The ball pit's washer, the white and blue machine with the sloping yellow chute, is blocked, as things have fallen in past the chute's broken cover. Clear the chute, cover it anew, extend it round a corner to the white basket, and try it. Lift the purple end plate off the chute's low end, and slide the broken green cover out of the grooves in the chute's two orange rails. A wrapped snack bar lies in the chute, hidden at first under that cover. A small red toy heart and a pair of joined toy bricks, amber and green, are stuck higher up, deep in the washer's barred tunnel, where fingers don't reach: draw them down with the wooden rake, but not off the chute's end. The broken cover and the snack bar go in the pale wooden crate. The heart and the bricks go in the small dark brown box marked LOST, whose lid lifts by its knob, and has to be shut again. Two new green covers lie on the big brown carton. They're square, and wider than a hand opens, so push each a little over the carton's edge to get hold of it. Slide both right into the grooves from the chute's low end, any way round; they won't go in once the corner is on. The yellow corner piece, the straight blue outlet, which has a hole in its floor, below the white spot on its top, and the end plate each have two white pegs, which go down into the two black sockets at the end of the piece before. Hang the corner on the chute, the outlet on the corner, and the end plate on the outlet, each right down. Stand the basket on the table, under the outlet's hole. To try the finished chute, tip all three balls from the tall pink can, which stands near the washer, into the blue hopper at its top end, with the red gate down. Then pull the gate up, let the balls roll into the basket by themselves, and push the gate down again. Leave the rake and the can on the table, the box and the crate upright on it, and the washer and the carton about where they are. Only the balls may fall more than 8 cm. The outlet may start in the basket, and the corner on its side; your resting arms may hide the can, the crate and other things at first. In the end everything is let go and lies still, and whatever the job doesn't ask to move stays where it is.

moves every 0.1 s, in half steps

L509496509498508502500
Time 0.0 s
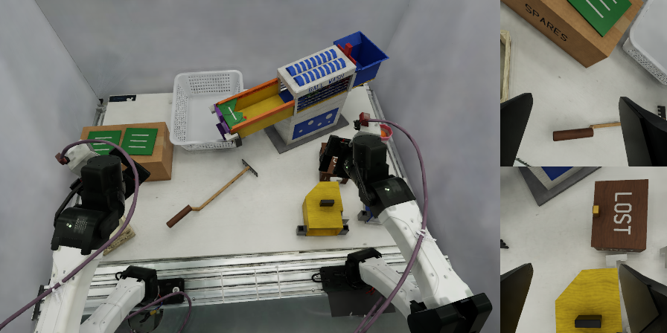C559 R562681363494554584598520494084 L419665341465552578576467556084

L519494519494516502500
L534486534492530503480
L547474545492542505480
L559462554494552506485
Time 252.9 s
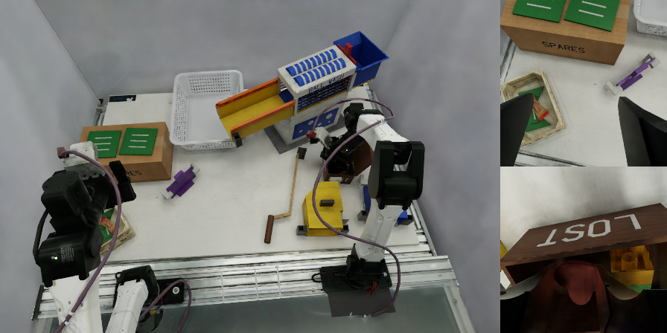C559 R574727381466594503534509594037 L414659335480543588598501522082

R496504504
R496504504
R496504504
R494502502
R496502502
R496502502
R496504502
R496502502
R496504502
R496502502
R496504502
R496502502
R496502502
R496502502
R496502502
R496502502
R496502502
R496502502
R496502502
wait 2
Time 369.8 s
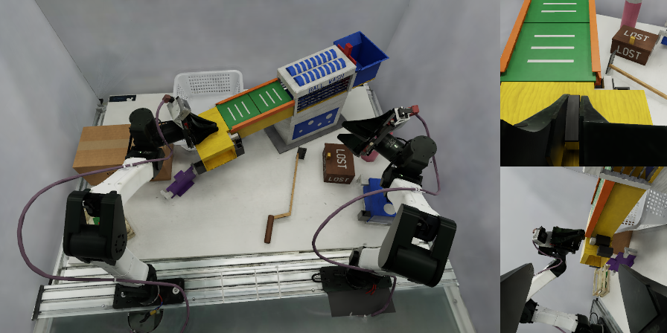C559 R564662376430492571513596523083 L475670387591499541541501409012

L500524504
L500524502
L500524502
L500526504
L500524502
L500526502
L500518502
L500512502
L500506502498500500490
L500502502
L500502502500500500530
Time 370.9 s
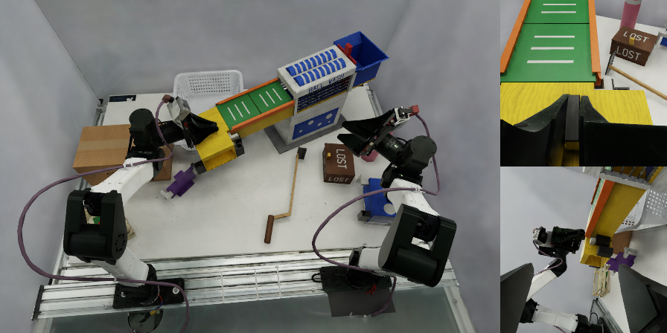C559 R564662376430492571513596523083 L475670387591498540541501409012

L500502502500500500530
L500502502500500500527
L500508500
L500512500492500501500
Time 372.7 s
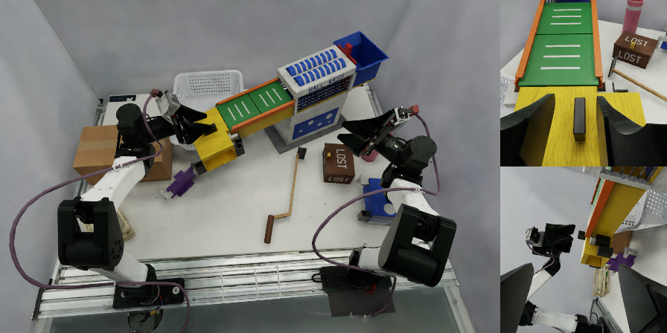C559 R564662376430492571513596523083 L470663386591497541541503409041

L489492485
L489492485
L491492485
L491492485
L489492485
L489492485
L491492485
L491492485
L489492485
L489492485
L491492485
L491492485
L491492485
L491492485
L491492485
L491494487
L493496490
L496500494
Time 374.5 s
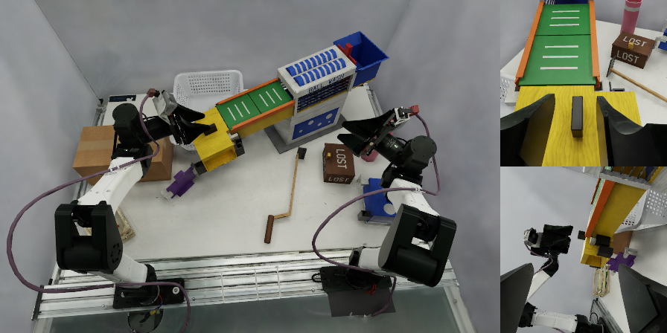C559 R564662376430492571513596523083 L469661384591497541541503409041

L498504498
L500506498
L500504500
hold
R512504501504506494500 L475500488492498499500
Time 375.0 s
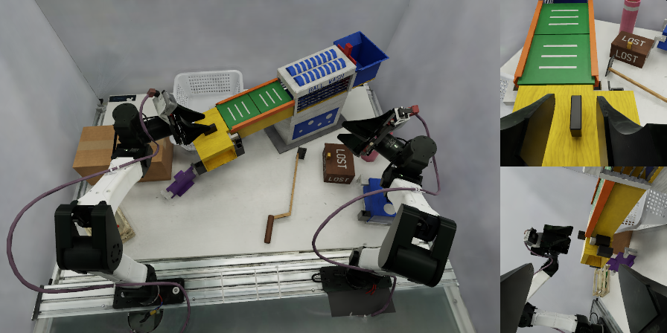C559 R564662376430492571513596523083 L469662384591498541541503409041

R524506500507512488500 L451496479488498497500
R544512497511522477460 L430494466474492492500
R557518494516530469460 L425498453463490488500
R563522486518534461469 L441516448449488483540
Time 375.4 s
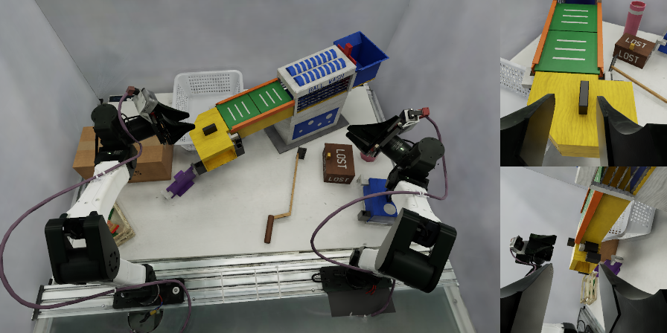C559 R570663376437494577523594526044 L458656380588497547547497412046

R565528484517534457500 L455532449439488480540
R565540482511534455500 L467544456433486476531
R567546480509534452500 L468546460432486474500
R564552474505532452500 L470548462434484472500
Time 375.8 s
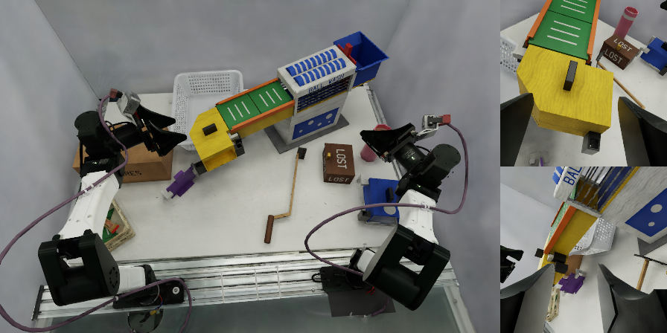C559 R579665374449498586543586528042 L452656375585500552551476417082

R564554470505532452500 L472544464434482472500
R560558464501530450500 L474544464436480472500
R559558460499528450500 L476542466436480472500
R555558455497526448500 L474544466438478470500
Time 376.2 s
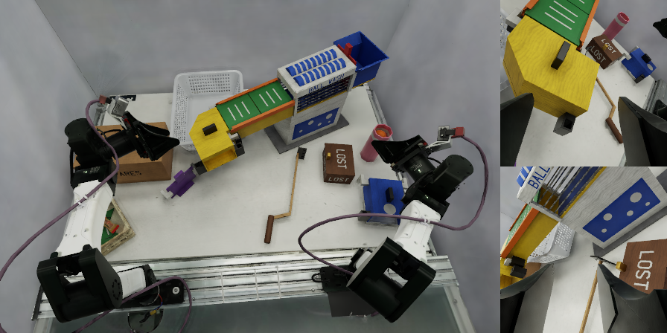C559 R591670368466505594568570521042 L448657368581505559552449432082

R553560451495526448500 L474546470436476468500
R547564447491524447500 L474550470436474468500
R546566445489522449500 L476548470438474466500
R540566440485520449500 L478546471440474466500
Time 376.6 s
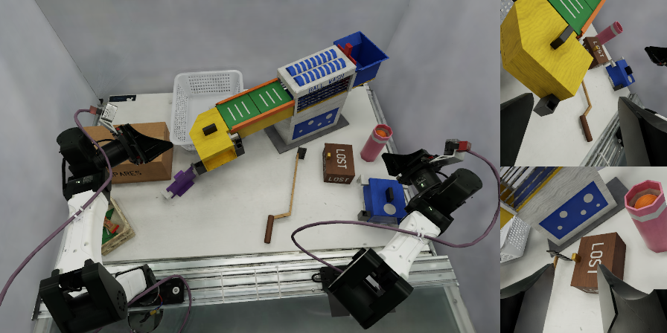C559 R599675361483513598586551508042 L444659363575509566551428453082

R536570436483518449500 L478548471440474466500
R530572434479516449500 L480546471442474464500
R526574432477514448500 L480546471442474464500
R520580433475512450500 L482548471442474462500
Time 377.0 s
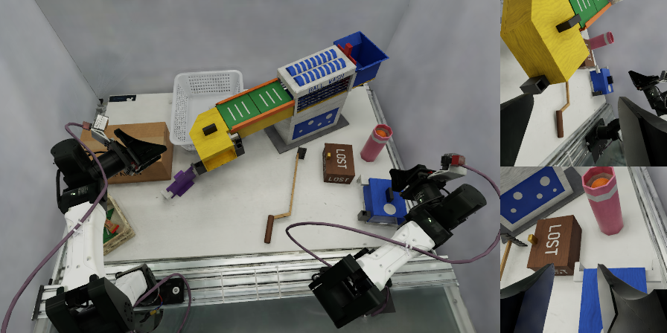C559 R606682352499522598596528495042 L441661358568514572543413475082

R514584439475510454500 L482546473444474464500
R505570454478504467500 L487546481456480471500
R502566472482500475500 L489546483460482473500
R501560484483498481500 L491544487463484476500
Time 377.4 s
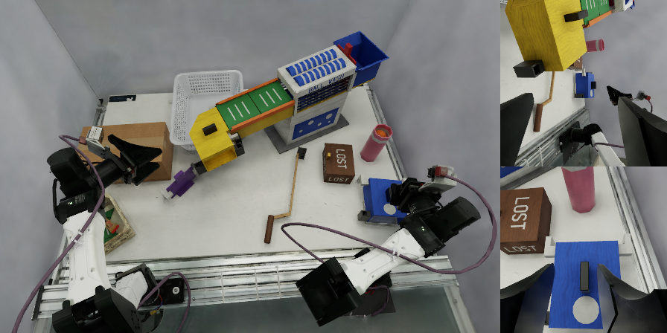C559 R608690345508529595599510489042 L439663354563518575534406494082

R501562488485498483500 L489542487465484478500
R499554490487498485500 L491538489469486480500
R496536494493498488500 L492536494475490484500
R496528500495498492500 L494538496475490484500
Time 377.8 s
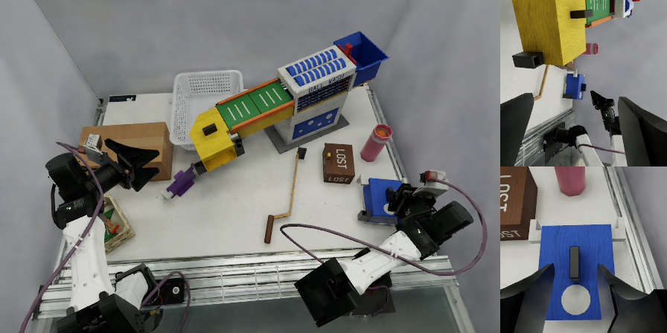C559 R609697344512534593599504486042 L438663352561520577527404504082

R494524506498496494500 L492538496477490487500
R495524510498496494500 L492538494477490487500
R497522512500496494500 L492536494477488487500
R497516512500496494500 L494536496479490487500
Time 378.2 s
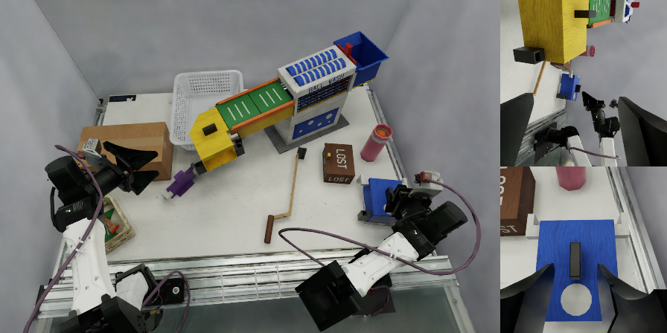C559 R608700344511536593599502487042 L438664351559522578522403511082

R497510510 L494536496479490487500
R498506506 L492538496479490487500
R498504506 L492536497481492489500
R496506504 L494534500485494491500
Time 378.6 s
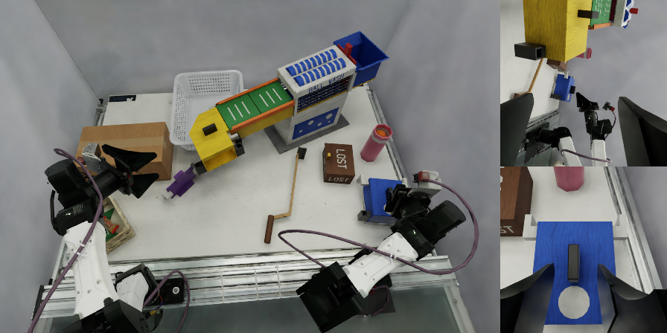C559 R609700345512535593599500487042 L437665350557524579518403516082

R496506504 L496532502486496493500
R494506504 L496532502488498495500
R494506504 L496530502488498495500
R494506504 L496530502490498495500
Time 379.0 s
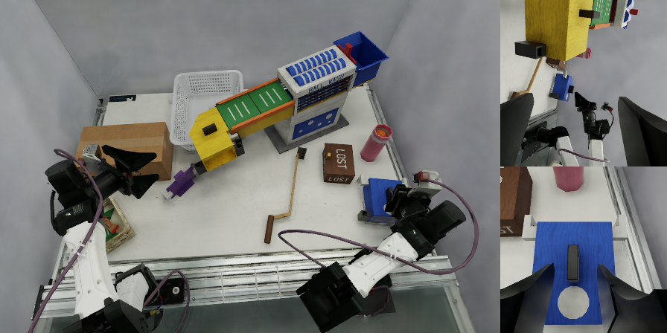C559 R609700345512535593599500487042 L437665350557524578517403518082

R494506504 L496530504490498495500
R494506504 L496528504492498497500
R494506504 L496528504492498497500
R494504504 L496528504492498497500
R494504504 L496528504492498497500
